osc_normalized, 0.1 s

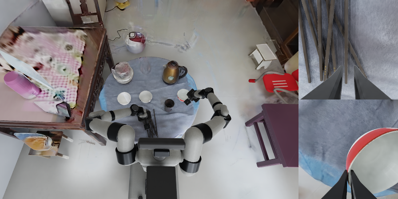R 508 -294 106, 19 18 -96, 70 67 26, 5. L 324 84 77, 1 -1 -100, -26 97 -1, 16. Camera -140 48 1279, 48 0 -88, 1 -100 0

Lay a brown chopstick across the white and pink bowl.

[0.002, -0.007, -0.011, 0.000, 0.000, 0.000, 1.00, -0.002, -0.005, -0.009, 0.004, -0.004, -0.007, 0.67]
